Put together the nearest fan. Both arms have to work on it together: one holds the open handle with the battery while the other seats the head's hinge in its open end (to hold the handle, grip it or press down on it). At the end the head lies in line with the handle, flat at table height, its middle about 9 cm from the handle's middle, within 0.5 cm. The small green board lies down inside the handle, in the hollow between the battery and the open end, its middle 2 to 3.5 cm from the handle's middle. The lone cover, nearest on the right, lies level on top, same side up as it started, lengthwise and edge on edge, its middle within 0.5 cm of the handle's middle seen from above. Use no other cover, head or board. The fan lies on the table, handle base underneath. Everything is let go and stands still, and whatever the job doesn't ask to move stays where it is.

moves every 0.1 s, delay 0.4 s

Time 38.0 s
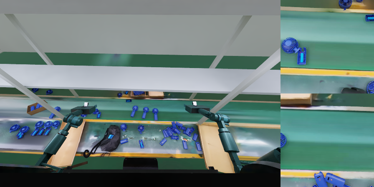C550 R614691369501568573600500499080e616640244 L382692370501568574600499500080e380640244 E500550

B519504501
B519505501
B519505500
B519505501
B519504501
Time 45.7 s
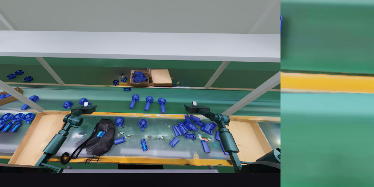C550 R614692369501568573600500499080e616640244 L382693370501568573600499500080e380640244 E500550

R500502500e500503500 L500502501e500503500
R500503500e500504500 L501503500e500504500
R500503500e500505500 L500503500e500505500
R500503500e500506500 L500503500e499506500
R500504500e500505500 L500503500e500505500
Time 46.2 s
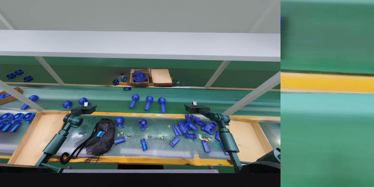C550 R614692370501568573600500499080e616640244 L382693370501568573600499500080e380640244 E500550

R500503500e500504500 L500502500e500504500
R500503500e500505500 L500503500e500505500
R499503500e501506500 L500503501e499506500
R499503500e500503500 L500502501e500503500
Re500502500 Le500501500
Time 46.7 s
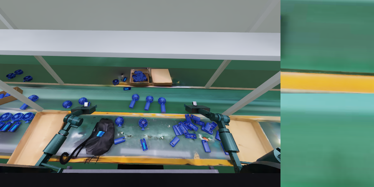C550 R614692369501568573600500499080e616640244 L382693370501568573600499500080e380640244 E500550

Re500501500 Le500501500
Re500501500 Le500501500
Re500501500 Le500501500
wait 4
R496500496499497499472 L505499495501501500500
R493500493499494498472 L510496491501503499500
R484500486497488495482 L521491481502506498500
R477500479495483492493 L531486472504508498500
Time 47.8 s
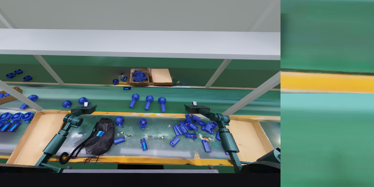C550 R614692369501568573600500499080e616640244 L382693370501568574600499500080e380640243 E500550

R469499472494478490500 L539484464505510498500
R464499466493473488500 L544481459505512497500
R463499465492472488500 L545481457505512497500
R463499465492472488500 L545481458505512497500
R462499465492471487500 L546485457505513497500
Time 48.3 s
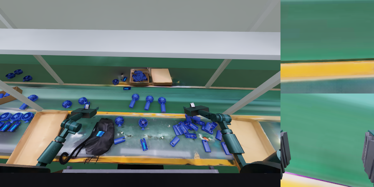C550 R605691362492573568597491521054e623639242 L393687360510564576599497490080e379639232 E500550

R462498465492471487500 L547488456506513497500
R462497466493472488500 L547493456506512497500
R462498466493472488500 L548497456506513497500
R464500468492472488500 L548502455505513497500
R465501470492472488500 L547507455505513497500
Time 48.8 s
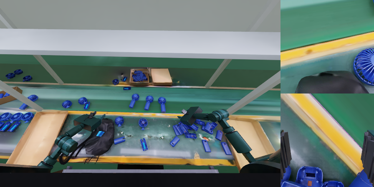C550 R584691342479586547568478570053e634635247 L418676338532554578594494466080e376633211 E500550

R468504472493471488500 L547512456506513497500
R470506474493471488500 L546516457506512497500
R466516471493476490500 L545520458506512497500
R461524468495480492500 L545522459505512497500
R467533470495481492500 L545522460505512497500
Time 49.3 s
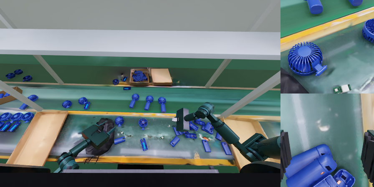C550 R565691324482596521515481597053e629634263 L445676314554542573582494443080e375625198 E500550

R472538475495482492500 L545523460506512497500
R480529483497487494500 L536519468505510498500
R486519489498491497500 L528514475504508498500
R491511494499494498500 L518508484502505498500
R495507496499497499500 L511505492501502499500
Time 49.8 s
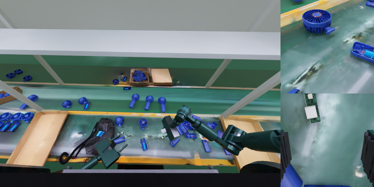C550 R547704308495600504470495595053e612634271 L469688290572532562566497425080e377625197 E500550

R497504498 L506503496
R499502499500499499500 L504502497501501500500
L502501499
hold
hold
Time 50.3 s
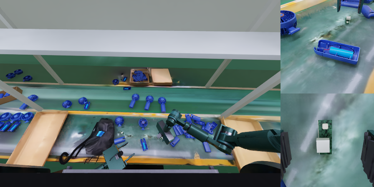C550 R542712303500600500458500591053e604634271 L481693280579527556558499418080e382628200 E500550

hold
R503505501500500500474
R507509502500500500474
R506513502500500500483
R505517501499500500494
R502513501
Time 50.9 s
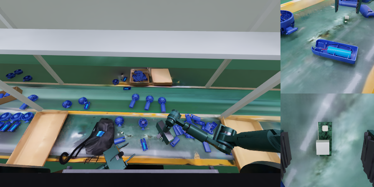C550 R542712303500600500457500590049e603634271 L481694280579526555557500418080e383628200 E500550

R500509500
R500506500
R500503500
hold
hold
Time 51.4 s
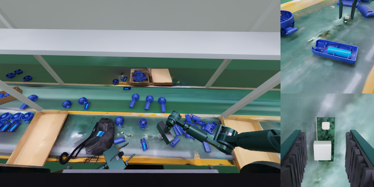C550 R544719304500600500457500590029e604635271 L481694280579526555557500418080e383628200 E500550

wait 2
R500501500501500500495
R500501500501500500495
R501501500500500500494
R500500500500500500494
R500501500500500500494
R500501500500500500494
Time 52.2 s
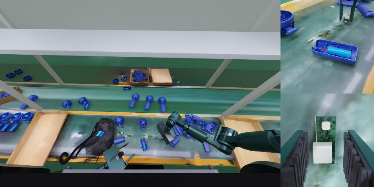C550 R544720304501600500457500590025e604635271 L481694280579526555557500418080e383628200 E500550

R500500500500500500494
R500500500500500500494
R500501500500500500495
R500501500500500500495
R500500500500500500495
